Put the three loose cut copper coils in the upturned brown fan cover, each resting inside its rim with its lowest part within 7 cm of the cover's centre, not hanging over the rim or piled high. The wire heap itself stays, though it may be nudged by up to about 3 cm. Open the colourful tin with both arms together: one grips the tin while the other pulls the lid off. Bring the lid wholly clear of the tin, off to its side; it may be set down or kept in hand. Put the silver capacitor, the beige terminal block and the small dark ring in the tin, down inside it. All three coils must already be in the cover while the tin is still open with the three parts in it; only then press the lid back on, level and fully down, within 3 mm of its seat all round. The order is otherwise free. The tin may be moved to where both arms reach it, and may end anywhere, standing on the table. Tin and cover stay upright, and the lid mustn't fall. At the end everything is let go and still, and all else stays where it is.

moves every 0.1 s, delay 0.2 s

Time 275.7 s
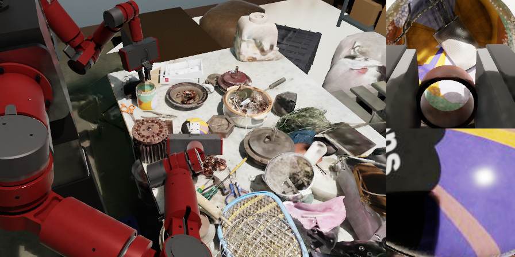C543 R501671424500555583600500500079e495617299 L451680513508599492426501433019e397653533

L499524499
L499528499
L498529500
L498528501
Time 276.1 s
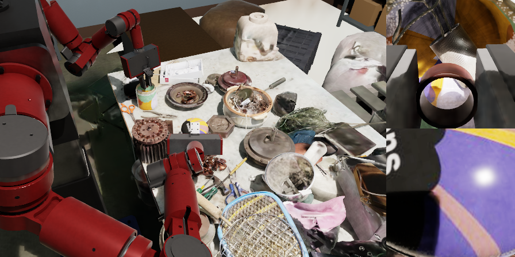C543 R501671424500555583600500500079e495617299 L451688513508599492426501433019e393656533

L498523501
L498518501
L499512501
L499507500
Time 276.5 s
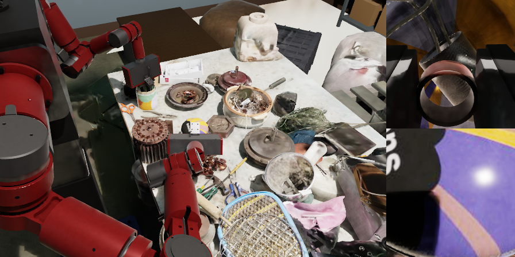C543 R501671424500555583600500500079e495617299 L451698513508599492426501433019e388659534

L500503500500500500514
L500501500500500500508
hold
hold
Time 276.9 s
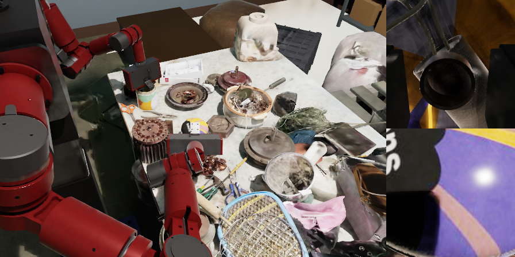C543 R501671424500555583600500500079e495617299 L451701513508599492426501433028e387660534

hold
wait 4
L500494500
L500489500
L501479500
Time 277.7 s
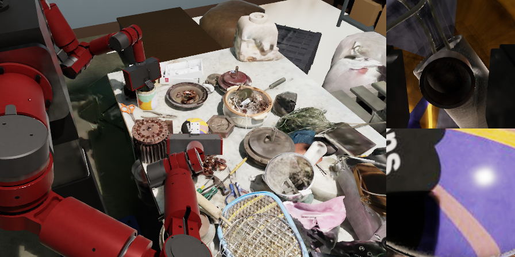C543 R501671424500555583600500500079e495617299 L451701513507599493426500433027e387660534

L501472500
L505465498
L507461496
L518468490
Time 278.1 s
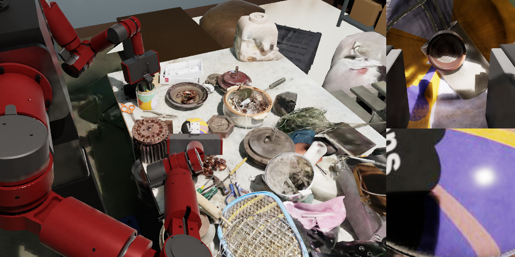C543 R501671424500555583600500500079e495617299 L450691513507600493426500433027e392657533

L527476484
L536486478500499499500
L543494473500498499500
L541500474499490499500
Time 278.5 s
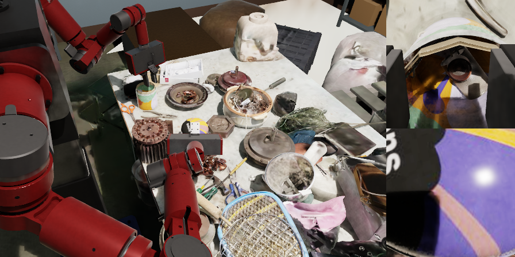C543 R501671424500555583600500500079e495617299 L459680508507599493426500433027e402650529

L539502476498483497500
L532505478497475496507
L527507481497468495507
L523510482497464495500
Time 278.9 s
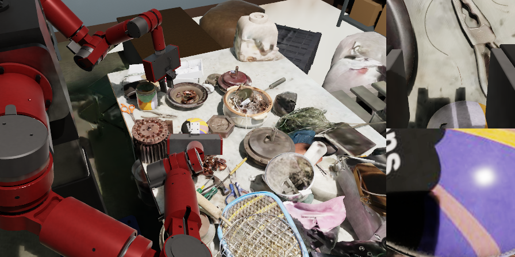C543 R501671424500555583600500500079e495617299 L476681499512599493441502419029e410642520

L522510483496462494500
L521510483496462494500
L521511482496463495500
L518509484496468495500
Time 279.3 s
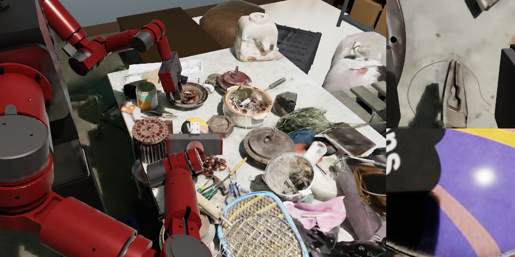C543 R501671424500555583600500500079e495617299 L487685492524597499494500400034e410642510

L515507487497473496500e505491490
L510505490498481497500e507491498
L508502496500488498500
L504502498500494499500
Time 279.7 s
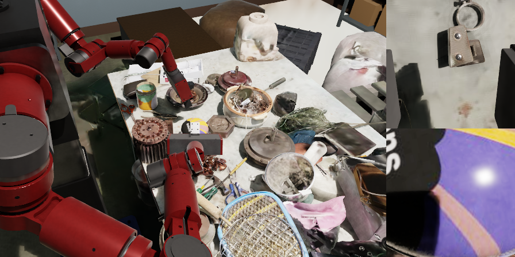C543 R501671424500555583600500500079e495617299 L494689486530595506539494408034e411640502

hold
hold
hold
hold
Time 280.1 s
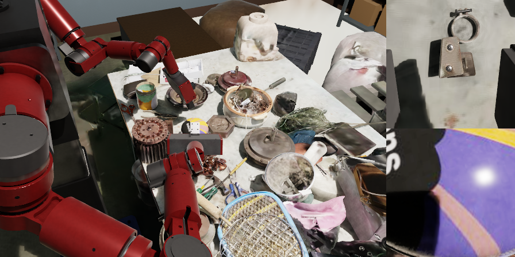C543 R501671424500555583600500500079e495617299 L496689486530595509546493411034e412639501

L501505499
L502511498
L503520498
L503527498e503499508
L502530499e503499509
L502529503
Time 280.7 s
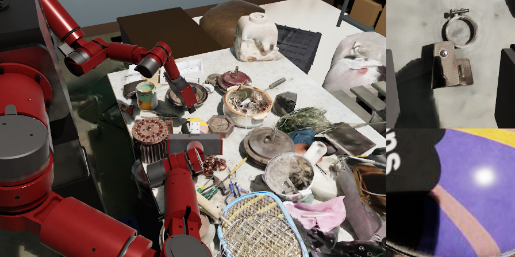C543 R501671424500555583600500500079e495617299 L497695484531595508546493411034e412639501

L500522501
L499516501
L500510500
L500505500
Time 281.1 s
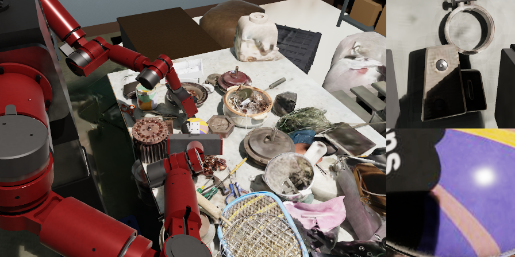C543 R501671424500555583600500500079e495617299 L498706485531595509546493411034e413639503

L500502500500500500475e503498505
L500500500500500500475e502498506
L500499502501500500489
L500500500500500500493
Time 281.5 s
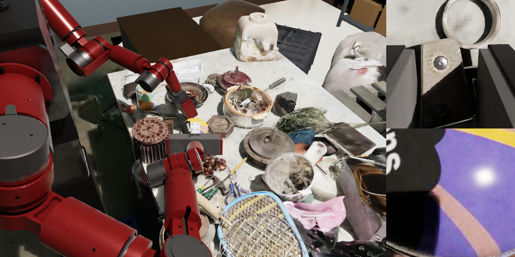C543 R501671424500555583600500500079e495617299 L497708484530595508546493411018e413638504

L500500500500500500493
L500500500500500500493
hold
hold
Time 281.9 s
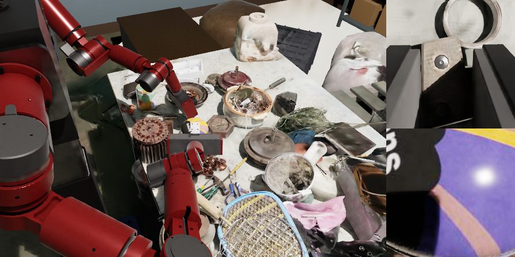C543 R501671424500555583600500500079e495617299 L497708485530595509546493411017e413638504

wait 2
L500495500500500500507
L500490499
L499481500
L497474502
L492466506499500502500
L486460509499500504500
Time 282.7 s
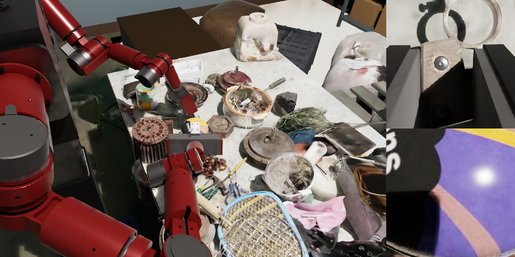C543 R501671424500555583600500500079e495617299 L497702485530595509546494412017e413638505

L480460514499500504500
L473462518498500505500
L467470522498500507500e498504522
L463476525498499508500e496505523
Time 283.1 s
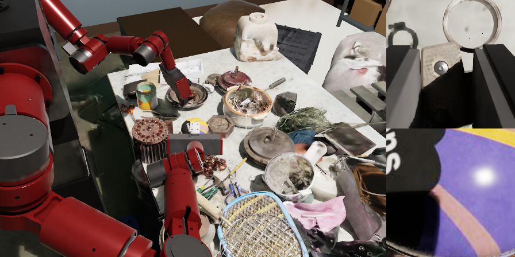C543 R501671424500555583600500500079e495617299 L489686490524597508547495412017e413639509

L460484530498499507500
L457491530498499507500
L455498530499500506500
L455502529499500504500
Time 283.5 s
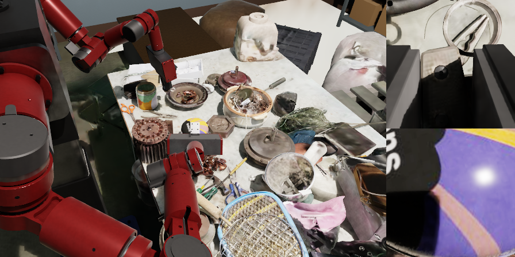C543 R501671424500555583600500500079e495617299 L472676501512599505548498412017e410642517

L461506526499500503500
L467508522
L477507515
L485505510
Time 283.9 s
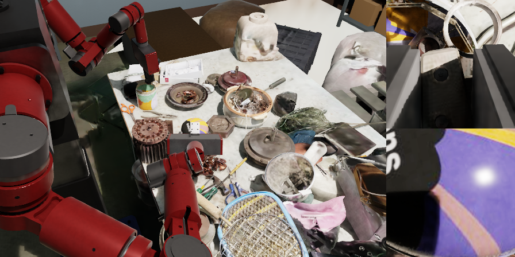C543 R501671424500555583600500500079e495617299 L454677512507600503548500412017e402650524

L493502505
L498501501
hold
hold
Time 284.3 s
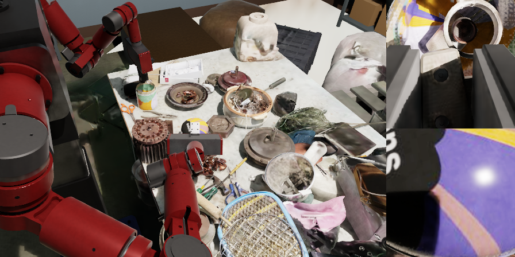C543 R501671424500555583600500500079e495617299 L449679516506600503548500412017e398654527

L500502500502501501500
L500505500504502503500
L500512500505503503500
L501518501506503503500
L501524502504502502500
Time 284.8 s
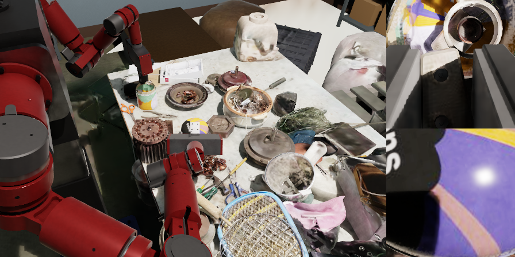C543 R501671424500555583600500500079e495617299 L449680516504600507546505412017e398654527

L501528501502501501500
L500526501
L501522502
L501514502
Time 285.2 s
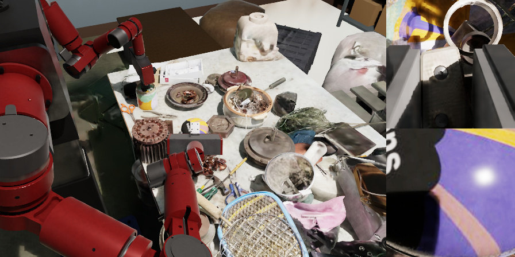C543 R501671424500555583600500500079e495617299 L450690516502599512544510411017e396656528

L500508501
L500504500500500500514
L499501500500500500509
hold
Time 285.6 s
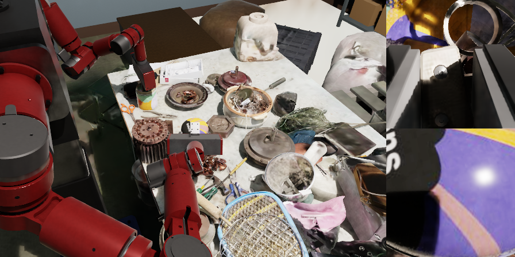C543 R501671424500555583600500500079e495617299 L450696516502599512544510411021e394657528

hold
hold
hold
hold
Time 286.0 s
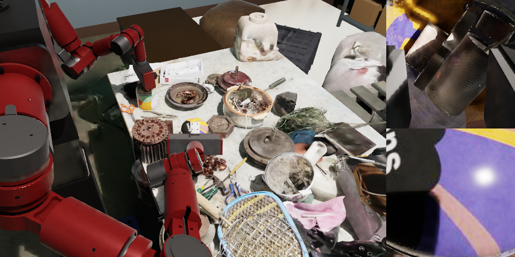C543 R501671424500555583600500500079e495617299 L450696516502599512544510411026e394657528

R496500506
R492500512
R481501524501500500500 L500495500
R474501534 L500490500
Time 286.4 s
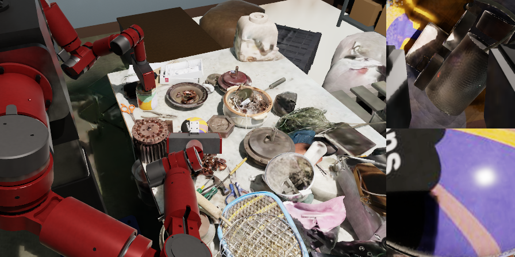C543 R500671425501555583600500499079e495619301 L450696516502599512544510411026e394657528

R465501544502499501500 L501480500
R462500550503499501500 L502472500500501500500
R459501552503499501500 L503469499499507498500
R459501552e481534553 L502469499498513497500
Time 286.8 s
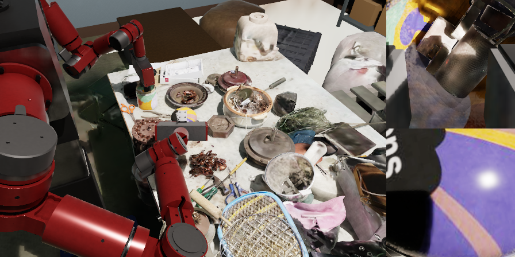C543 R490671440502554584600499499079e493631313 L450690517501599513544511411026e396656528

R458502551502499501500e476532553 L501477501497522496500
R456502550503499501500 L501484502497529495500
R454506545 L500491504497535494500
R452510542502499501500 L500494504495540493500
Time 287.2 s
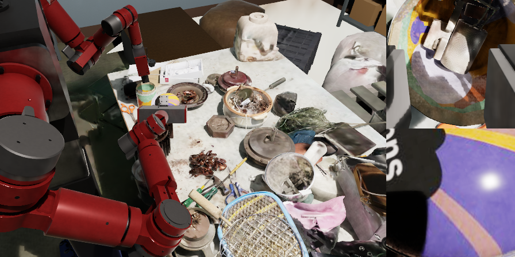C543 R474672462501551586600499499079e485644334 L450679516508599507519506402026e398652533

R454511536503499501500 L498496506495539492500
R458511530 L498496507495538492500e480500528
R470509520 L496497511492533492500e477506517
R486503509 L497498508494516495500
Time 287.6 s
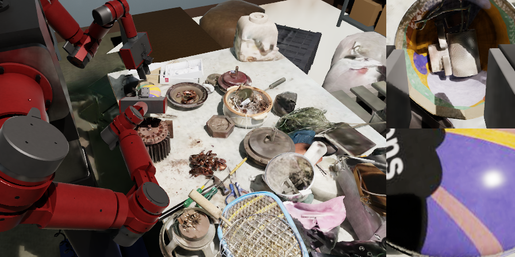C543 R456676478501549587600499499078e473651350 L451676517520598491460499408026e392652544

R497501502e494504500 L497500504499501497500
R494502504501500500500e491505502 L495498505495512492500
R494502504 L490496510485520485500e522515369
R497501501 L480498512476521482500e518500408
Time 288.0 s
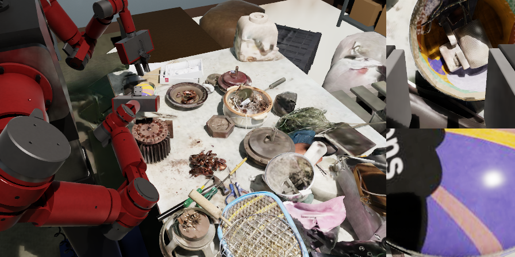C543 R451678482500548588600500500078e467654354 L450675522523595482439500421026e388655542

L472501516470520480500e507494461
L473499521468517478500e497495505
L481495525474511480500
L486495526482507486500
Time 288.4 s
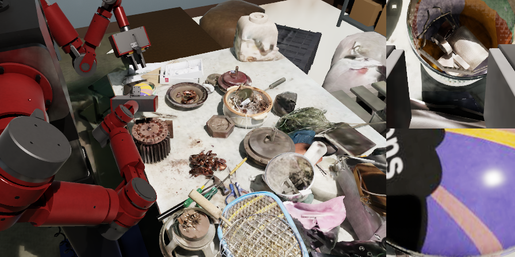C543 R450678482500548588600500500078e466654355 L444674528535578448419496441026e392658519

L491497517489505491500
L494498512493503494500
L497499505497502497500e492502511
L499500502e494502505
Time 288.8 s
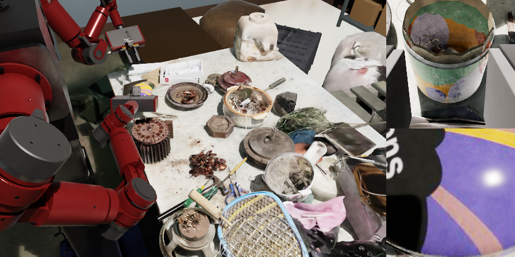C543 R450678482500548588600500500078e466654355 L438672536541555427413500451026e389657528

hold
hold
hold
R500501505
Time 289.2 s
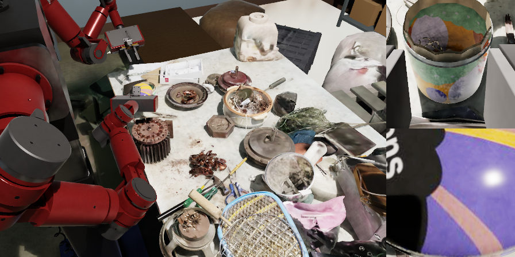C543 R450678482500548588600500500078e466654355 L438672536541553426412500452026e387657531

R500503511
R500505521
R500507529
R499507533 Le492504505
R499508535 Le491504506
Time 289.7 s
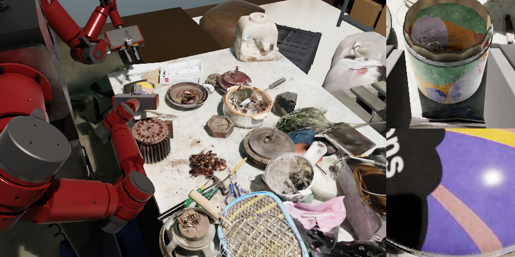C543 R450681489500548588600500500078e464653360 L438672536541553426412500452026e387658531

R499508530 L498502501
R499507526
R499508517
R499509510
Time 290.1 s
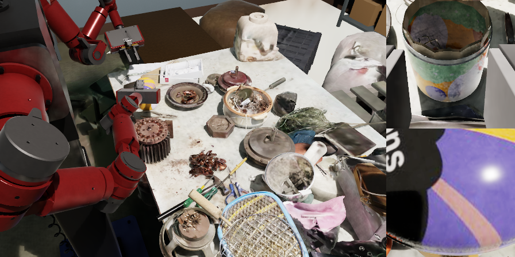C543 R450685502500548588600500500077e458648371 L438672537541553426412500452026e385658532

R499509507
R499507506 Le492503505
R499504506 Le492503505
R500503506
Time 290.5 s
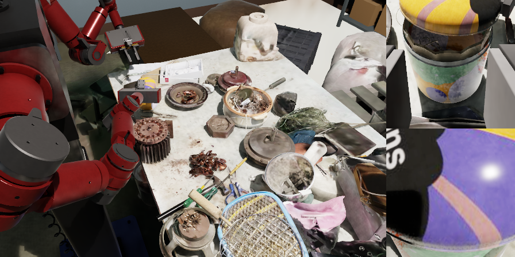C543 R450688506500548588600500500077e453646376 L438672536541553426412500452026e385659532

R500501506
R500500506499501500500
R500500504495500500500
R499501502492500500500e514476515
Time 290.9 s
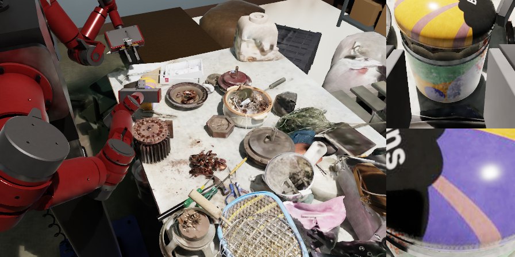C543 R450689509501548588600500499077e451644379 L438672537541553426412500452026e383659533

R501499501491500499500
R502500500491499498500 Le494502504
R501500500495499498500 Le493502505
R500501500498499499500
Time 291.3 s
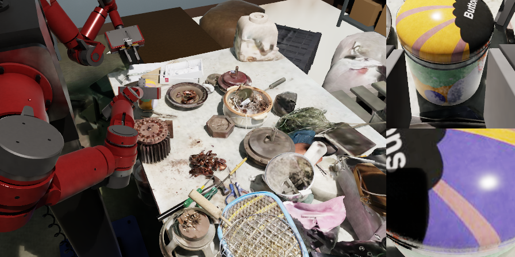C543 R450691509500558581600501499077e454636384 L438672536541553426412500452026e383659533

R500502499
R501501500
Re495504500 L503500495501500501495
Re495504499 L505501491503499502495
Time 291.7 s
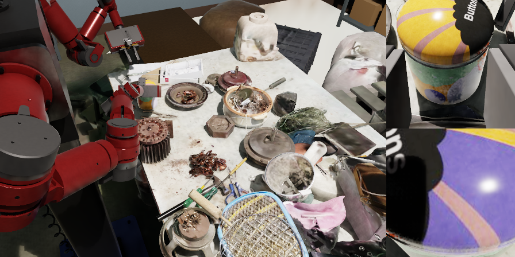C543 R450691509500561579600500500077e455633387 L438672537541553426412500452026e382660534

R499501500500501501514 L511502481506499503494
L515504474508499505494
R500500497 L519504467510499506494
R500499495 L521505463511498506494
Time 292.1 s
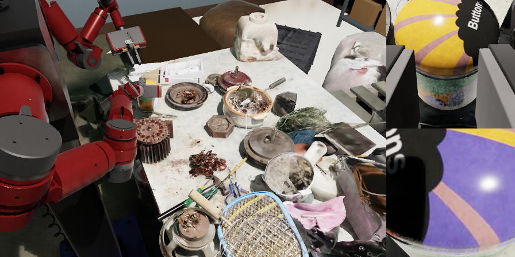C543 R450691509500561579600500499078e454634386 L441673532539560431413500450019e383661529

R500498490 L519506465510499505494
R500496485 L516508469508499505500
R501490477503500500500 L510510479505500503500
R502484471505500500500 L506511487503500501500
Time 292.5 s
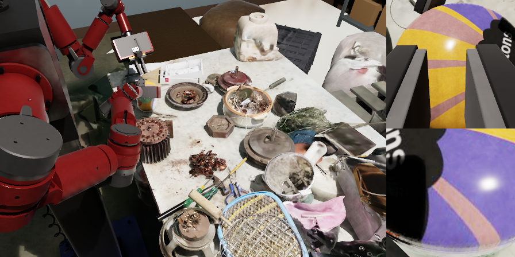C543 R449690506501561579600500499078e458636382 L449676518535574442415500447012e387661519

R503483470505501501500 L502509494e500501489
R502482473505501501500 L500507497e502499490
R501487480504500500500 L501503498
R502491486503500500500e502512483
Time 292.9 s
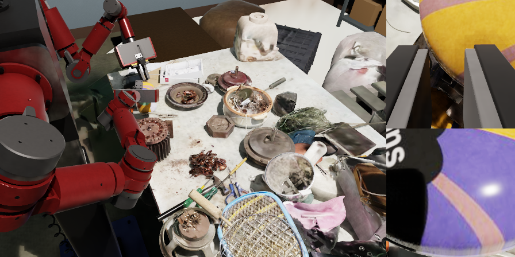C543 R449683495501556583600500499078e466643371 L451680514534577446415500447011e387662514

R501496493e498508491
R500500498
hold
hold
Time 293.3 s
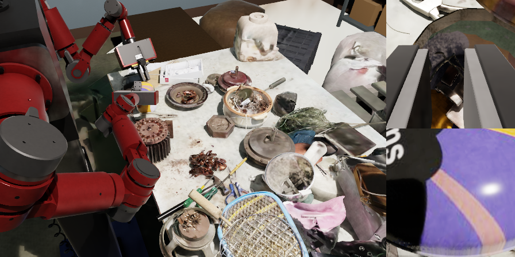C543 R449680490501553585600500500078e468647364 L451680514534577446415500447011e387662513

hold
R500500500500500500495 L497498504
R500500500500500500495 L495495508
R500500500500500500495 L488490518495501497500
R500500500500500500507 L481487526491502495500
L478487531488502493534
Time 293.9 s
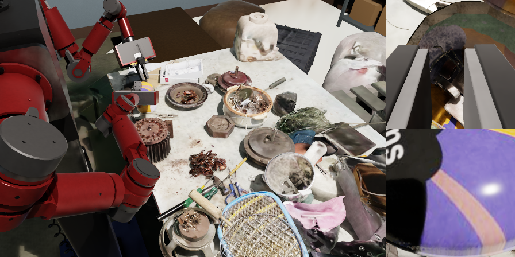C543 R449680490501553585600500499078e468647364 L449678516534575444415500448011e387662515

L477486532484502491534e496496524
L482490525487501492519e496497520
L488493517491501494500
L493498508496501498500
